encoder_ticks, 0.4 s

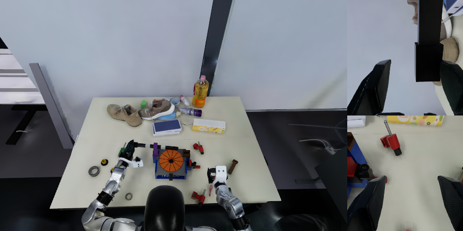R joints -6 -61 -17 -35 86 48 -30, 317 -225 129, 89 9 -44, 10 -99 0, 56. L joints -24 56 -13 -13 39 14 -9, 397 203 176, 98 -20 0, 1 6 -100, 51. Camera -84 -17 987, 66 2 -75, 7 -100 3
1983,1358,1859,1655,3026,2596,1709,56,1770,2681,1895,1901,2487,2205,1950,51

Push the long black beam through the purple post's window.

1983,1358,1859,1655,3026,2596,1709,57,1746,2767,1927,2222,2368,1825,2082,51
